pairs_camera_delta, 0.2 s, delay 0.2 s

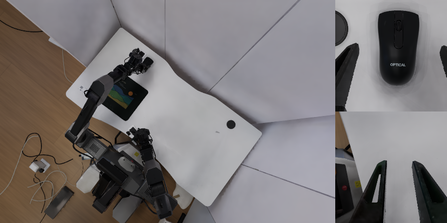R -188 121 1271, -40 -39 83, 76 -64 7, 26. L -151 -313 1326, 38 -42 83, 79 61 -6, 82. Camera 1369, 0 -10 -99

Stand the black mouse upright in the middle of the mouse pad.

R: position x=+0 y=+0 z=+0 rotation rx=-0.1 ry=+0.0 rz=+0.0 grip=+1 | L: position x=+4 y=+1 z=+52 rotation rx=-0.4 ry=-0.4 rz=+0.0 grip=+1
